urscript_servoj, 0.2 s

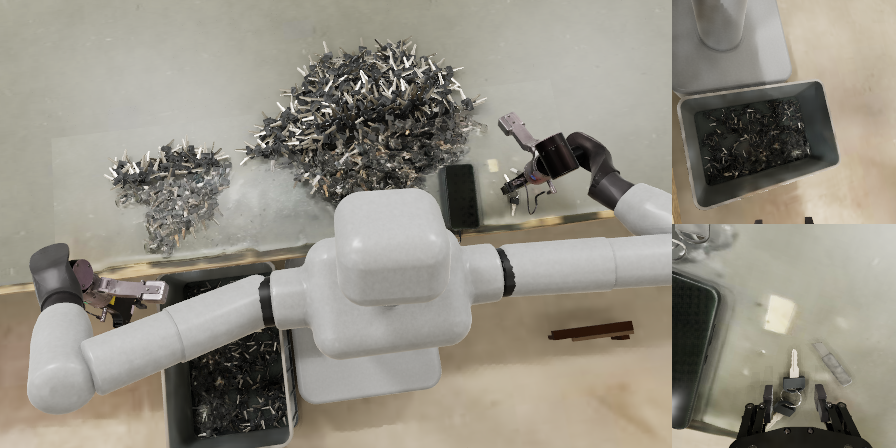R joints 24 102 -56 -125 103 54 -19, 225 -387 31, 2 1 -100, 29 -96 0, 41. L joints -30 122 83 -102 -8 -35 -57, 24 540 62, -32 -21 -93, -94 17 29, 41. Camera -52 95 1350, 18 -3 -98, -12 -99 0
servoj([0.4221, 1.7736, -0.9782, -2.1732, 1.8015, 0.9486, -0.3331]) # right
rq_move(107) # right
servoj([-0.5207, 2.1324, 1.4562, -1.7720, -0.1459, -0.6147, -0.9862]) # left
rq_move(107) # left

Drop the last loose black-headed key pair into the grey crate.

servoj([0.4172, 1.7332, -0.9667, -2.1491, 1.8048, 0.9890, -0.3597]) # right
